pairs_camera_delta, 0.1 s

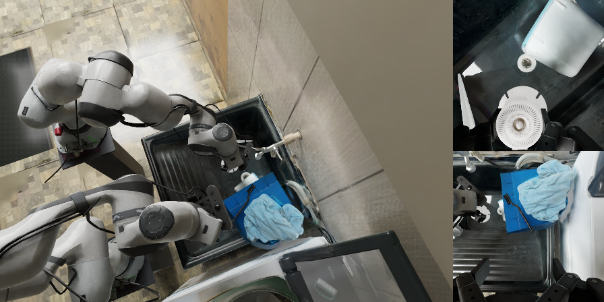R -46 207 931, 28 19 94, 37 88 -29, 88. L 22 50 1375, 10 33 94, -34 90 -28, 56. Camera 2134, 0 -31 -95

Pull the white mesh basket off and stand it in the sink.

R: position x=+1 y=-1 z=+1 rotation rx=-0.2 ry=-0.2 rz=+0.5 grip=-1 | L: position x=+27 y=+16 z=+40 rotation rx=-1.3 ry=+1.0 rz=-0.3 grip=-39
